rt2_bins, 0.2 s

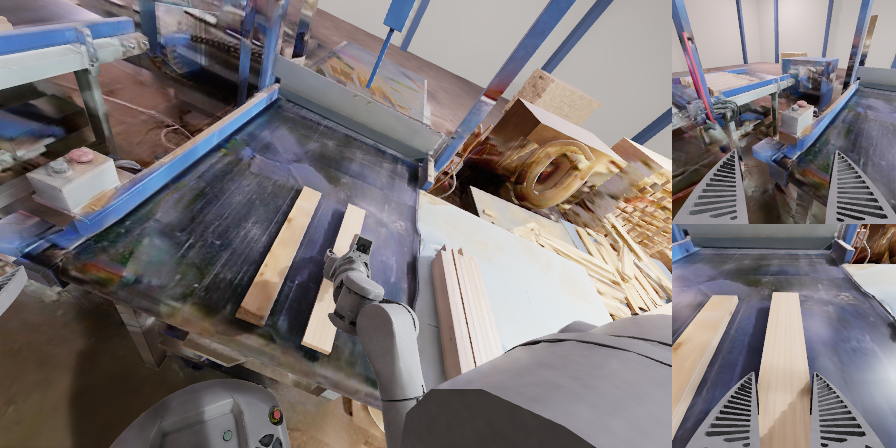R 407 -389 22, 62 -44 -65, -58 -82 0, 71. L 350 253 194, 93 -2 -38, -2 -100 0, 119. Base. Head -29 51. Camera 68 -4 613, 54 -48 -69, -35 -87 33

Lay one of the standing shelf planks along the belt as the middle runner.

0 128 128 124 128 128 128 190 128 128 128 128 128 128 2 128 128 128 128 128
